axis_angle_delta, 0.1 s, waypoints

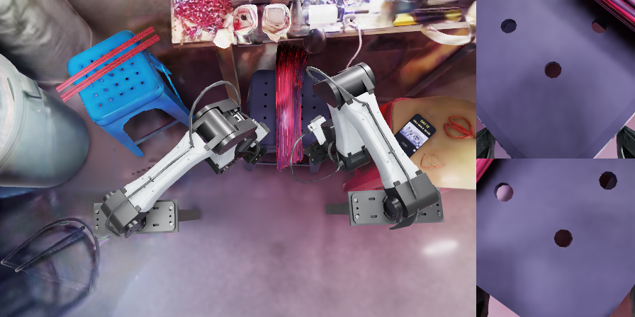R 229 -209 -303, 40 18 -90, 54 -84 7, 98. L 249 12 -307, 41 -43 -80, -75 -66 -3, 85. Camera 1 1 823, 16 6 -99, -4 -100 -7

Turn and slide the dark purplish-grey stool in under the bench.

right position: 3.8 0.0 0.7; rotation: 0.52 -0.72 0.46 6.3
left position: 3.5 -1.2 0.8; rotation: -0.71 -0.33 -0.62 2.6; gripper: 8.3
